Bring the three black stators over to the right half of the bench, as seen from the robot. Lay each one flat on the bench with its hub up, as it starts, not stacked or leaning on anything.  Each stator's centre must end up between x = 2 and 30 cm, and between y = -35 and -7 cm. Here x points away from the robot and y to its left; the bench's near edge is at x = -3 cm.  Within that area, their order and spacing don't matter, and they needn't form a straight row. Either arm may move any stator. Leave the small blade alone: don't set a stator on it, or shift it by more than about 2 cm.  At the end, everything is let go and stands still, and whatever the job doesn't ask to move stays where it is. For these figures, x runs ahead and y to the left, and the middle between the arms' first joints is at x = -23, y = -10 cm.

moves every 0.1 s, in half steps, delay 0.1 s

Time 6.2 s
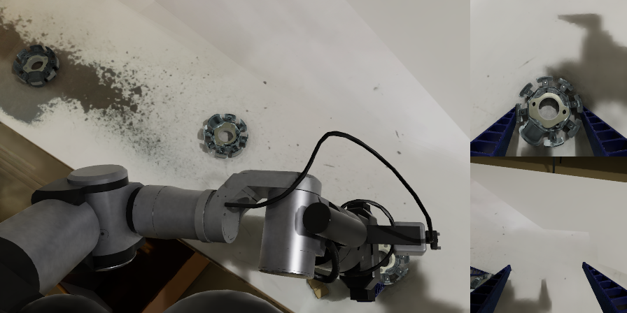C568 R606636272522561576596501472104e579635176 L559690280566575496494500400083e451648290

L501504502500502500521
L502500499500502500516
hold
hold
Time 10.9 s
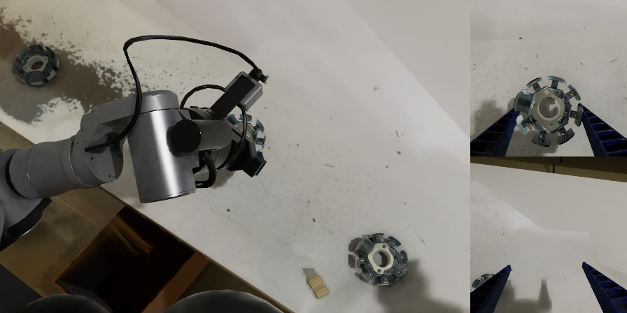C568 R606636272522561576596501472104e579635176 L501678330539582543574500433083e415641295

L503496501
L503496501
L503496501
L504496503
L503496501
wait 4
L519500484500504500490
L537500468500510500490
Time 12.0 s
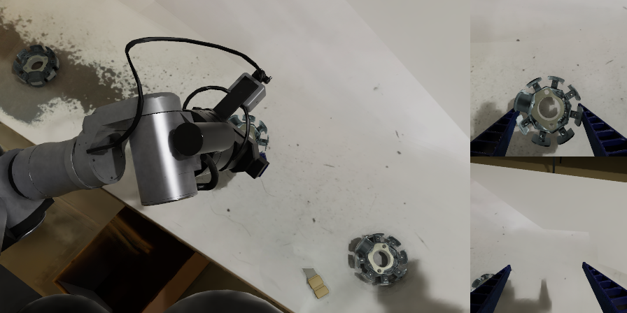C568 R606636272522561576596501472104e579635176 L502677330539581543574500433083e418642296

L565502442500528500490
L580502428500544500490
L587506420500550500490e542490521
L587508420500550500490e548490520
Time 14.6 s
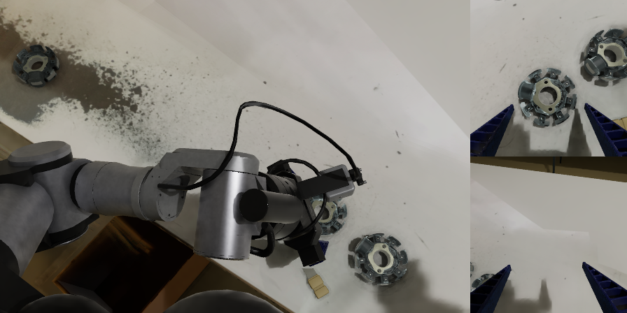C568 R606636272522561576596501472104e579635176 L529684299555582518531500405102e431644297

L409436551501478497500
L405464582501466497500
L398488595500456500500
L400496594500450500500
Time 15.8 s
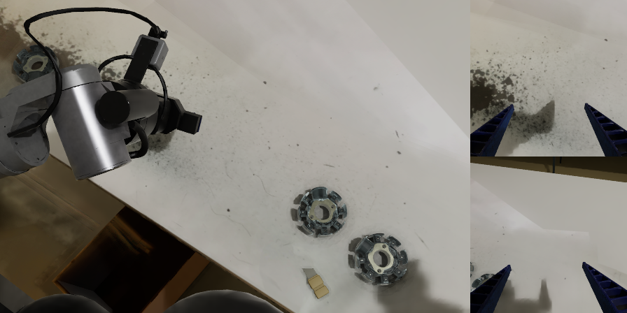C568 R606636272522561576596501472104e579635176 L463674347516581556596500473102e394631290

L367500556501446502500e464474482
L367500552501446502500e466472486
L366502546500446500500
L363502540500446500500
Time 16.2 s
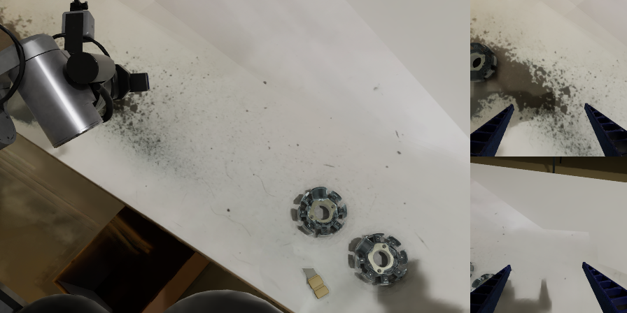C568 R606636272522561576596501472104e579635176 L432674360490581557598500517102e387627286

L363502536500456500500
L368500536500464500500
L396500526500478500500e471470483
L426500518502492499500e474472484
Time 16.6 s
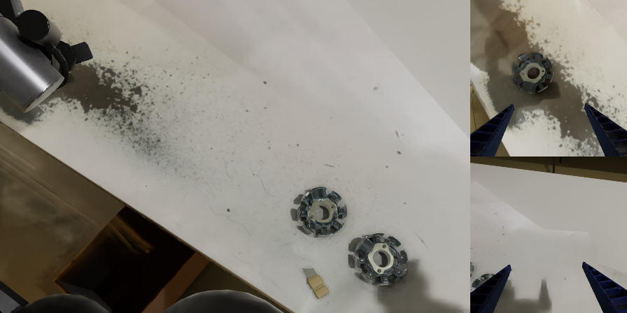C568 R606636272522561576596501472104e579635176 L409675366477582553591500540102e383625283

L460500509
L487500502
hold
hold
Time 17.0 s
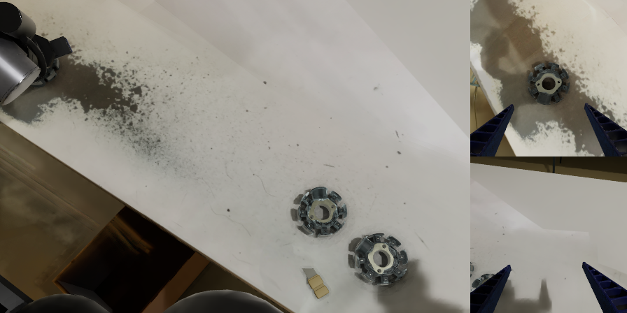C568 R606636272522561576596501472104e579635176 L402675368476581553591500542102e380622281

L496512511
L492528520
L484548526
L481558532
L483552529
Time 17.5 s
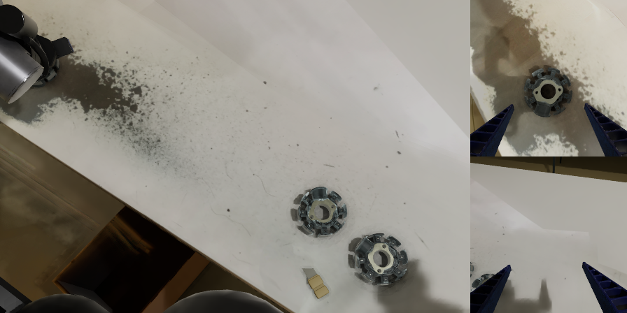C568 R606636272522561576596501472104e579635176 L399682373476581553591499542102e382623282

L488542524
L493528517
L494520510
L498510505500500500460
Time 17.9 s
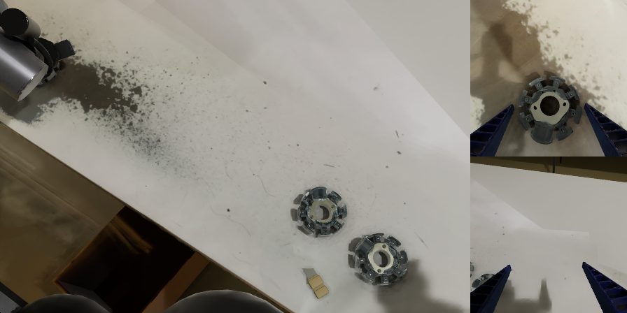C568 R606636272522561576596501472104e579635176 L397690377476581553591499542102e384626284

L501504502500500500460
L503502501500500500460
L503502501500500500460
L503478501500500500460
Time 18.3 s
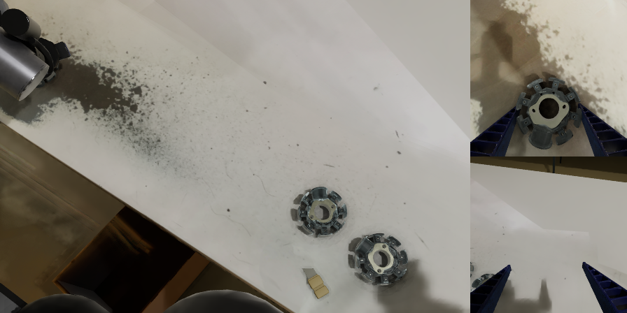C568 R606636272522561576596501472104e579635176 L397690377476581553591500542083e385626284

L502454499500500500460
L523430497
L546426490
L558452491
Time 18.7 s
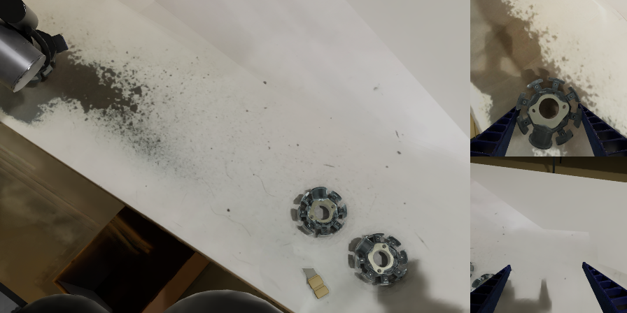C568 R606636272522561576596501472104e579635176 L400682375475582552590500543083e384623285

L553476493
L529494494
L510494502
L501496502
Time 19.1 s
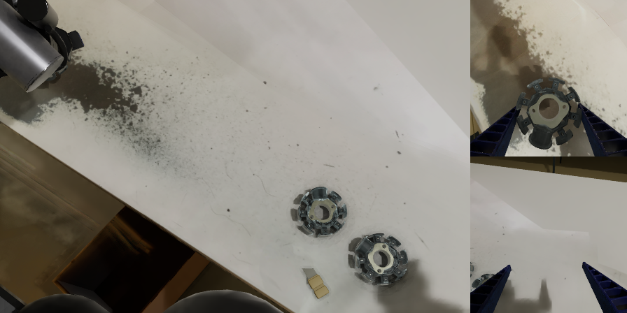C568 R606636272522561576596501472104e579635176 L407677374476582552591500542083e385623287

L501496502
L501496502
L499496503
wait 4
L528500493
L554500484500502500490
L597502471500516500490
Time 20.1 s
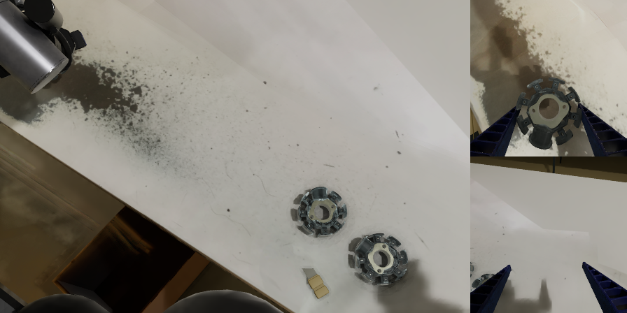C568 R606636272522561576596501472104e579635176 L413677372475581553591500543083e387624289

L616500463500526500490
L631502458499536498490
L629500459500542500490e521498523
L631500458500544500490e523496528
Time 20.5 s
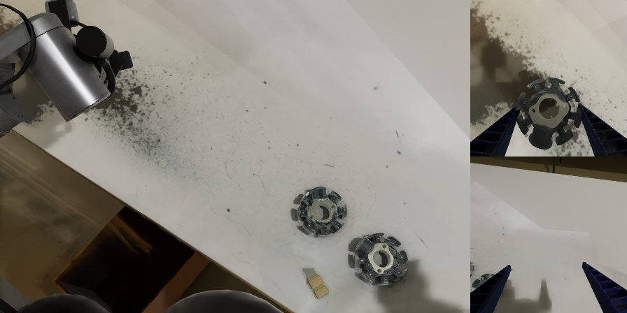C568 R606636272522561576596501472104e579635176 L438677364488581557598500520083e392627292

L629500459500544500490
L631500458500544500490
L630500456500544500490
L630500456500544500490
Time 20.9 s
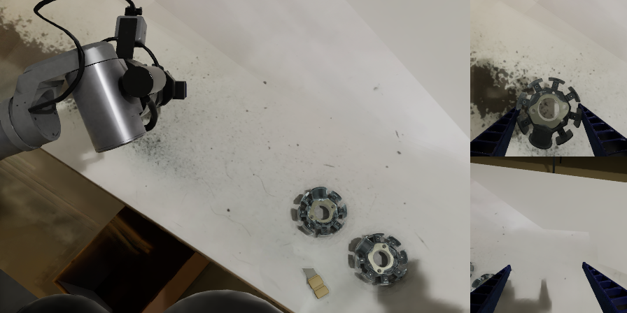C568 R606636272522561576596501472104e579635176 L461677356504581558600500492083e399628297

L630500456500544500490
L631500458499544498490
L629500459499542498490e567504531
L628500457498542501490e573502528
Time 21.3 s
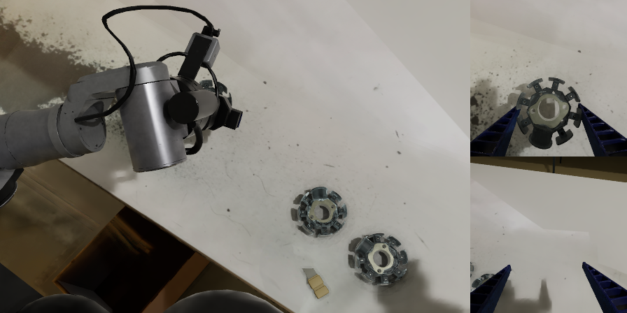C568 R606636272522561576596501472104e579635176 L488677348523581554592500461083e411632302

L630500456500544500490
L628500457500544500490
L626502456498542501490
L628502457500540500490
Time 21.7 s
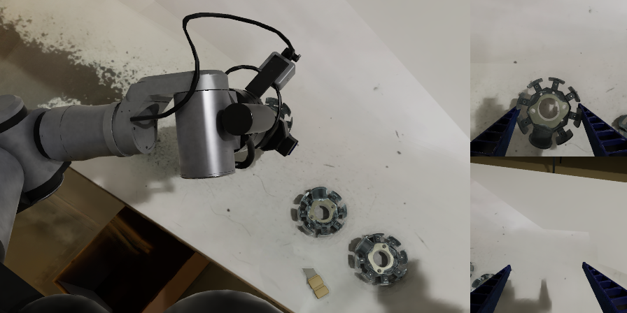C568 R606636272522561576596501472104e579635176 L515677338539581544575500433083e427632307

L626504456500540500490
L624518457500528500490
L620528462500518500490
L585550468498510501490
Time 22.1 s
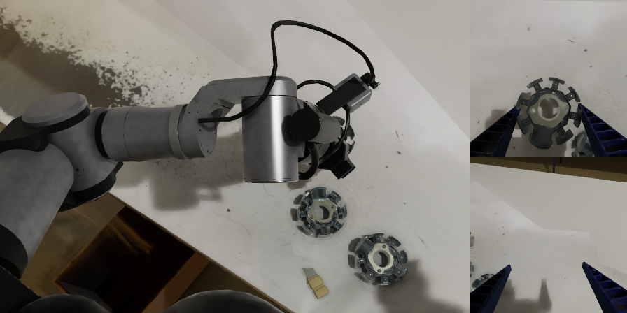C568 R606636272522561576596501472104e579635176 L545680328549581532555500416083e446633306

L549562486e545526466
L517556494e519524472
L504536494
L499516498501500502520
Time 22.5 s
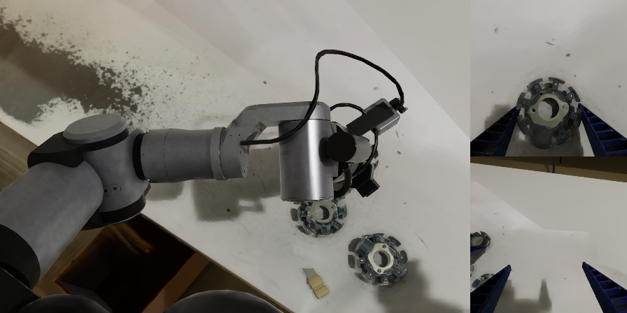C568 R606636272522561576596501472104e579635176 L551689327549581532554500416083e454636302

L502508495500502500520
L502506495498502501516
L498506496
L498504496
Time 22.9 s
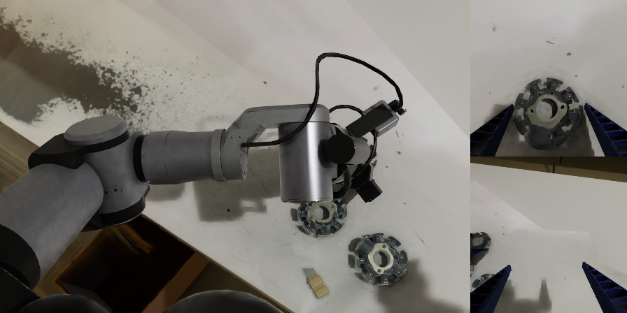C568 R606636272522561576596501472104e579635176 L552690327549581532554500416102e454636301

L498502496
L500502496
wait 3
L490484494
L480464488
L470436481
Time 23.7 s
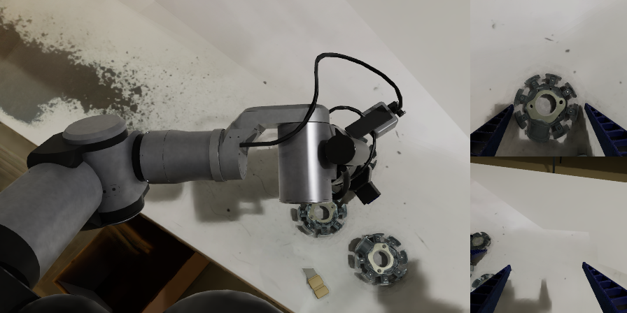C568 R606636272522561576596501472104e579635176 L550688325548582531554500416102e453636302

L460420475
L462414474
L462416474
L473432482
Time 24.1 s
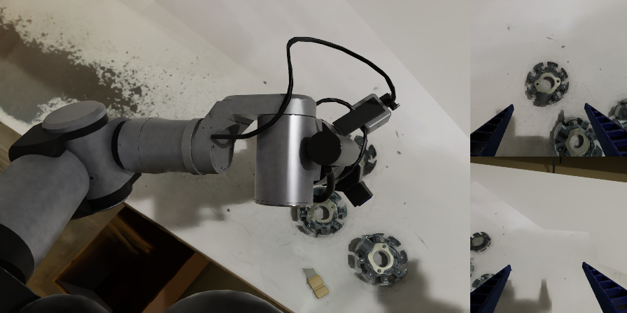C568 R606636272522561576596501472104e579635176 L541673320548582531554500416102e449633305

L483452488
L491476496
L498490501
hold
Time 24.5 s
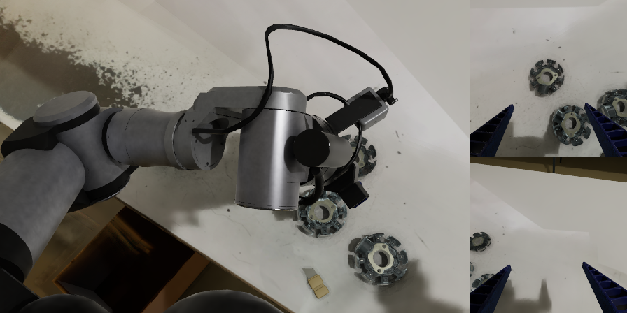C568 R606636272522561576596501472104e579635176 L538665317549582531554500416102e448631307

hold
hold
hold
hold
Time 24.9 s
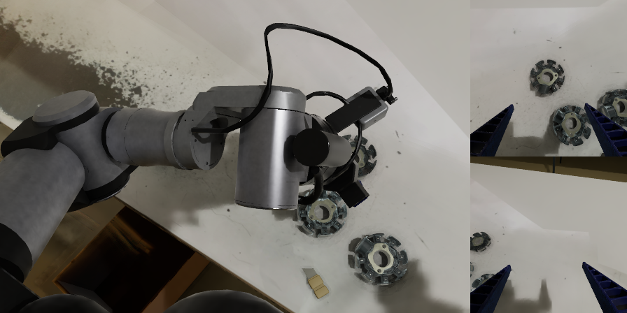C568 R606636272522561576596501472104e579635176 L538665318549582531554500416102e448631307

hold
hold
hold
hold
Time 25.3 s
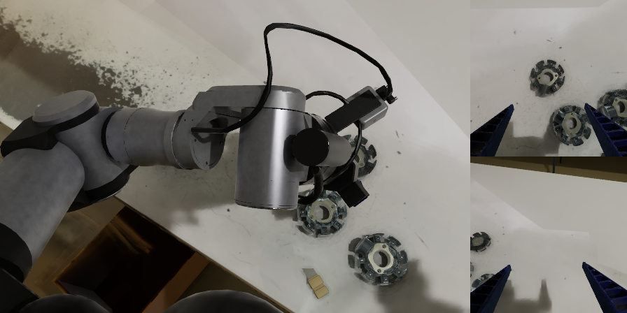C568 R606636272522561576596501472104e579635176 L538665318549582531554500416102e448631307

hold
hold
hold
hold
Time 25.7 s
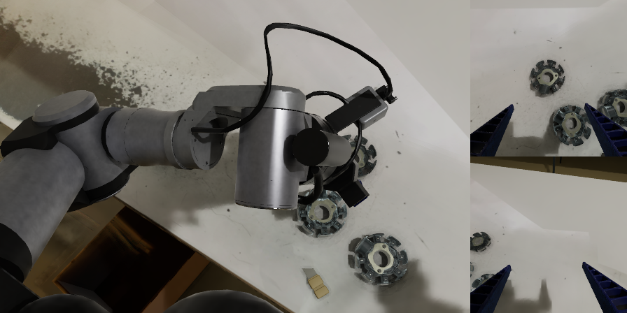C568 R606636272522561576596501472104e579635176 L538665318549582531554500416102e448631307

done
